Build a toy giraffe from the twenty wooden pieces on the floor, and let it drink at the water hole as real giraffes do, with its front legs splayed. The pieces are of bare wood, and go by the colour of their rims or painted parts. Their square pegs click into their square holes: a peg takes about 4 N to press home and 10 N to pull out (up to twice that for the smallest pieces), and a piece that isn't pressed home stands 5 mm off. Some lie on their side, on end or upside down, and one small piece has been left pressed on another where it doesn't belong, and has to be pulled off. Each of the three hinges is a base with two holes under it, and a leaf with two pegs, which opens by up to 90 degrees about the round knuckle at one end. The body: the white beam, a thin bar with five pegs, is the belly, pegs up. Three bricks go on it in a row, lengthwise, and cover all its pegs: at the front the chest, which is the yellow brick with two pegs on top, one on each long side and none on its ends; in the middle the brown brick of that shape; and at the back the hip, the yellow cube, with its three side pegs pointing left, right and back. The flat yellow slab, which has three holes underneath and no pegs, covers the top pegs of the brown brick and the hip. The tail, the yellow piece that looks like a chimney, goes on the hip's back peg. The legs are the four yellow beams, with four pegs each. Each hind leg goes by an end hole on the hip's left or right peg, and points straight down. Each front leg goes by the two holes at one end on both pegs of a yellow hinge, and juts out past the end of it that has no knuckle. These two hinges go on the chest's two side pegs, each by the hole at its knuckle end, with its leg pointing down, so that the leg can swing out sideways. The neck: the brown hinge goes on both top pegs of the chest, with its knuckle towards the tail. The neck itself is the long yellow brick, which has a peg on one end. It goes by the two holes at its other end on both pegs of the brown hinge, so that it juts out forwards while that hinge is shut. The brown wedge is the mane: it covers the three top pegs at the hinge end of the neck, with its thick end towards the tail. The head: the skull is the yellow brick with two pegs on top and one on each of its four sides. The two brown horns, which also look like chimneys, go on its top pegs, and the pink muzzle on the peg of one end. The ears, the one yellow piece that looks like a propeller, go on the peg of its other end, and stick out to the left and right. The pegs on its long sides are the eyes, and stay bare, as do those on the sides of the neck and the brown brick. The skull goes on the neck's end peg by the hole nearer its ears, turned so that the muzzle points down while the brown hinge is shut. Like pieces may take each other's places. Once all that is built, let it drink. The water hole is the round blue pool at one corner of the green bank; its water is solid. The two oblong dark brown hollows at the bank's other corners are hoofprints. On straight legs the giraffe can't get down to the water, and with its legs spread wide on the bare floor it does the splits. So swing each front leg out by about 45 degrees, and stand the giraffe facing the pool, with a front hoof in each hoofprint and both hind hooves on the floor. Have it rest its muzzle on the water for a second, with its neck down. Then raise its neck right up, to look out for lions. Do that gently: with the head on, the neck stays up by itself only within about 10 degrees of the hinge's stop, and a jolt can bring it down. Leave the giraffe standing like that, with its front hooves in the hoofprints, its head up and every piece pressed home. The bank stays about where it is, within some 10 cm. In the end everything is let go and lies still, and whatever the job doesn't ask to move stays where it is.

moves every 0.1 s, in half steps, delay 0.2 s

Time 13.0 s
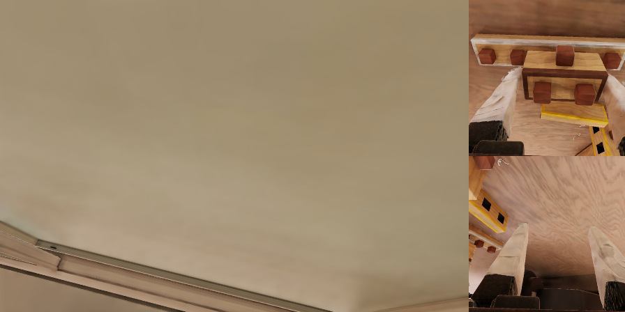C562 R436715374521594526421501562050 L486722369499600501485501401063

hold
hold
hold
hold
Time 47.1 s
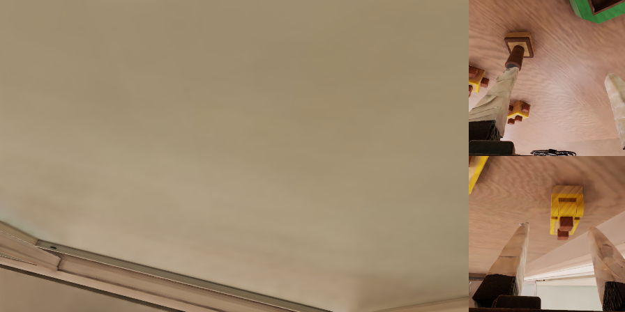C562 R350721342450587493513500401049 L576716348522597508444506582071

L610500455506520491500
L609500453506520491500
L611498455506520491500
L595506464505518493500
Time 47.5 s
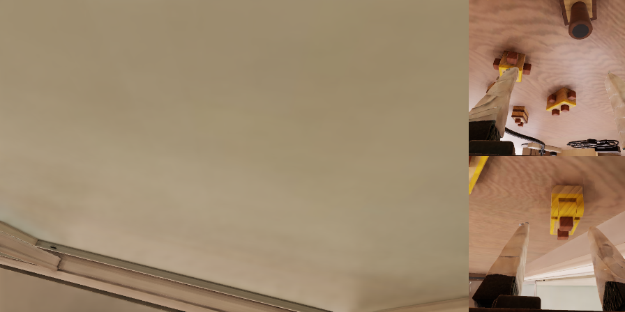C562 R350721342450587493513500401049 L597717341527596510459502591071

L580516473505512493500
L544522488504506497500
L516526501
L501516506
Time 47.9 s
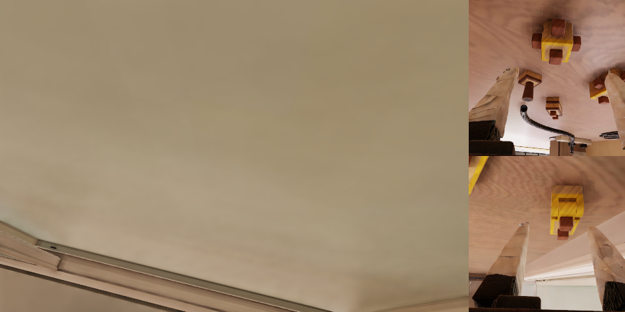C562 R350721342450587493513500401049 L615718334533594510470501596071

L499508506
L499502504
hold
hold
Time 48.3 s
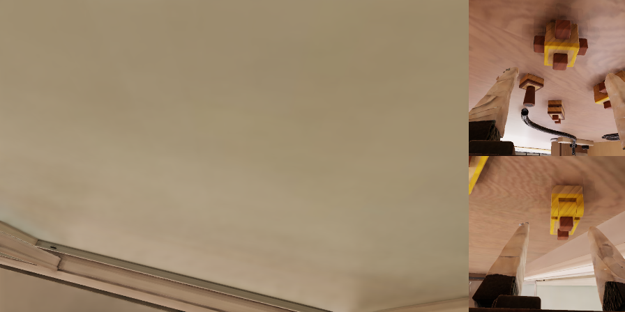C562 R350721342450587493513500401049 L616721334533594510471500596071

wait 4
R492514491496496501500
R486524482494494501500
R487524484496494501500
R491524494
R494524499
R494522503
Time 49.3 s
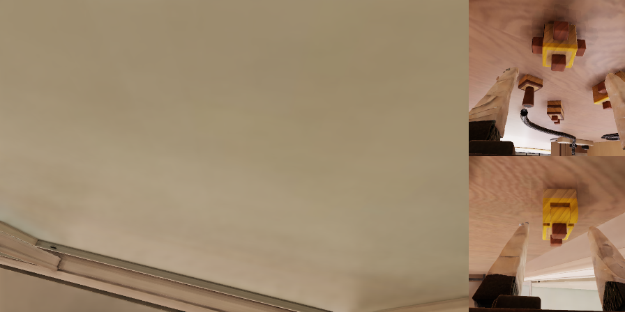C562 R347725339450586490516498401049 L616721334533594510471499596071

R498516502
R500514500
R498514498
R498516500
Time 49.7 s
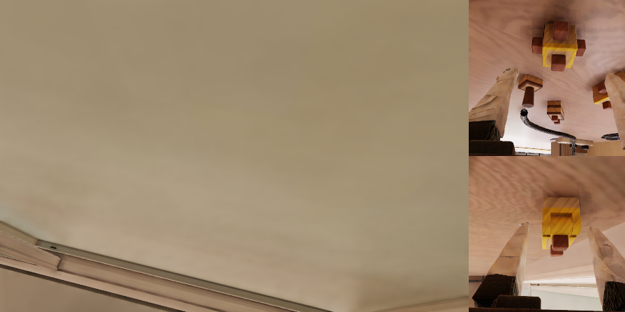C562 R346728339450586489516497401049 L616721334533594510471499596071

R498516502
R500514502
R502508500502500500460
R502504500500500500460
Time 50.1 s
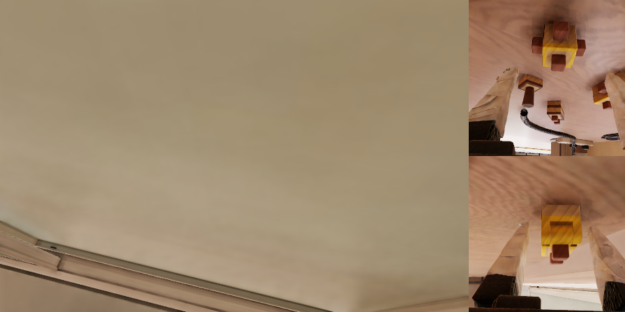C562 R345730339450586489516497401049 L616721334533594510471499596071

R502502498500500500465
R502502500500500500470
R502502498500500500470
R502500500500500500470
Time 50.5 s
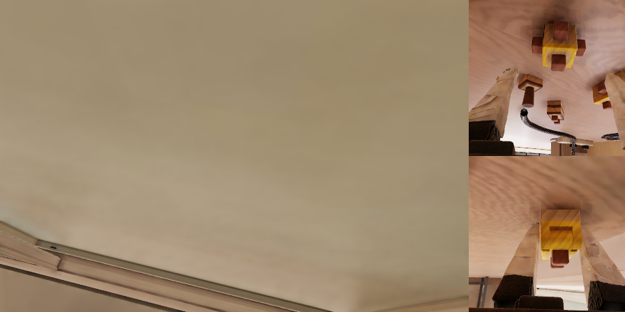C562 R345731339450586490516498401031 L616721334533594510471499596071

R500500500
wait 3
R500482502
R500462502
R523448512500506500490
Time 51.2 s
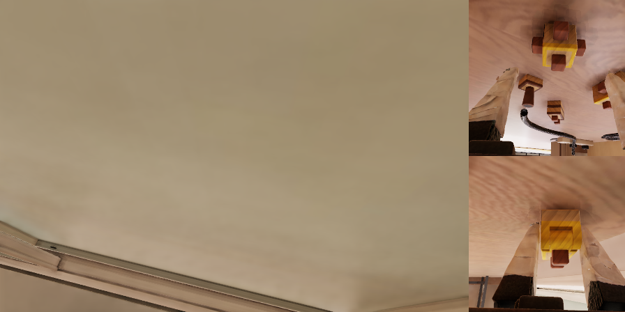C562 R346731339450586490516498401031 L616721334533594510471499596071

R539440511496512499490
R570456527497526494490
R595474537499536492490
R611488540500540490490
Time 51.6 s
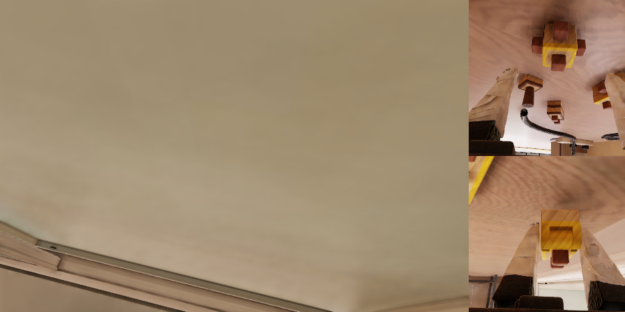C562 R351723343450587493508497400031 L616721334533594510471499596071

R611490546500540490490
R609490547502540491490
R609490549503542493490
R611490546503540495490
